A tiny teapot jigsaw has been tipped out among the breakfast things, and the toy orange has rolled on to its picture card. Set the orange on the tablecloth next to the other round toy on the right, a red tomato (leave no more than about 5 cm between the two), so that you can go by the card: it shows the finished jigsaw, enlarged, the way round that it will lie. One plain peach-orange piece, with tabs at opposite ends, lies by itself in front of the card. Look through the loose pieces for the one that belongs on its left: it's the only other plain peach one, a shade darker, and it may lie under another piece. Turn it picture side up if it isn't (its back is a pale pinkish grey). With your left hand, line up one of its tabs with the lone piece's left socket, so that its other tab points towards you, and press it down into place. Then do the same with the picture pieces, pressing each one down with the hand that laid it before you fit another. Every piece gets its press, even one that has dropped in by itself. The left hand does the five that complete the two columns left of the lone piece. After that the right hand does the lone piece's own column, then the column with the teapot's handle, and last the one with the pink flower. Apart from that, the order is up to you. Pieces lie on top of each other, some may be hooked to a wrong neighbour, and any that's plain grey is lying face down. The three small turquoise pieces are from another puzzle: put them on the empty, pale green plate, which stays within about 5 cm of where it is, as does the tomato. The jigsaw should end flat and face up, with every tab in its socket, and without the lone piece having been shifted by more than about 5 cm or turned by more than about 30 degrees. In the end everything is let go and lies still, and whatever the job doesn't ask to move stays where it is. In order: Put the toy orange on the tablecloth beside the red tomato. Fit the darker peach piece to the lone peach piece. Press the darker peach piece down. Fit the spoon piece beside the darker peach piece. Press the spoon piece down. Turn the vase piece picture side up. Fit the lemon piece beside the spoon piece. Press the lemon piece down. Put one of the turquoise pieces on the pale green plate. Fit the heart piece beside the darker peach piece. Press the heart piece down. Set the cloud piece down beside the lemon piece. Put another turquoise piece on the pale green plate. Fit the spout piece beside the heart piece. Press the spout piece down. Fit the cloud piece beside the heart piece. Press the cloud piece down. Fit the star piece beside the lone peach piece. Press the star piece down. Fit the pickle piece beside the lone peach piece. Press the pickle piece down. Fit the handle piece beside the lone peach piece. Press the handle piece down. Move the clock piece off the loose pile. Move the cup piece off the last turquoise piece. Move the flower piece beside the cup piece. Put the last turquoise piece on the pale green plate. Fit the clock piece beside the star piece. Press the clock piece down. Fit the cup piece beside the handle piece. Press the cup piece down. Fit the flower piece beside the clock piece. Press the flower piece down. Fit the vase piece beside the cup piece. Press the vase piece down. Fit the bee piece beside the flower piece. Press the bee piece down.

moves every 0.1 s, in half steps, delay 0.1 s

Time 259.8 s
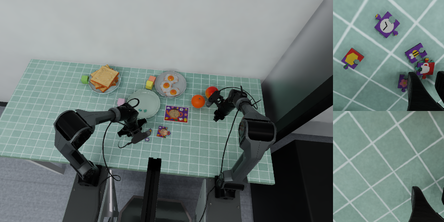C563 R572742369491599511566498575029 L465748345499600500415499448024

L502506496
hold
hold
hold
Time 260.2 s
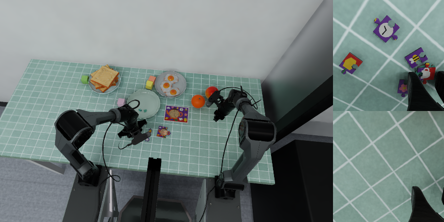C563 R572742369491599511566498575029 L466749344499600500415500448024

hold
L500500500500498500492
L500500500500498500492
L500500500500498500495
hold
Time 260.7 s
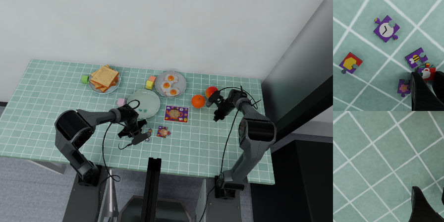C563 R572742369491599511566498575029 L466749344499600500415500447018

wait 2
L500496500
L500492500
L500482500
L500470500
L500460500
L502452502
L502462502
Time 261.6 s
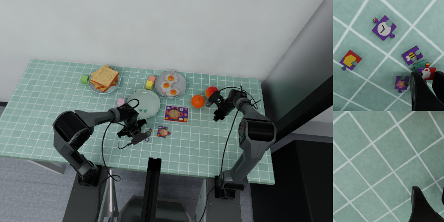C563 R572742369491599511566498575029 L465746344499600499415499447018

L502474502
L502482502
L502486504
L502488502
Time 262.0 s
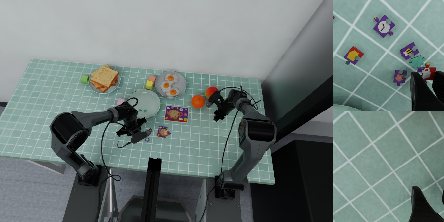C563 R572742369491599511566498575029 L465743344499600499415499447018

L500494502
hold
hold
hold
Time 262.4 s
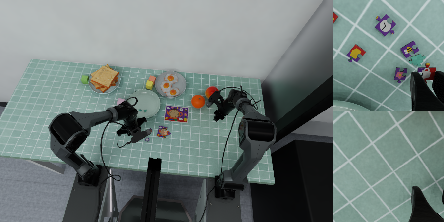C563 R572742369491599511566498575029 L466742344499600500415499447018

L520498478500514500500
L540496456500526500500
L542496456500526500500
L540504456500526500500
L536510460500522500500
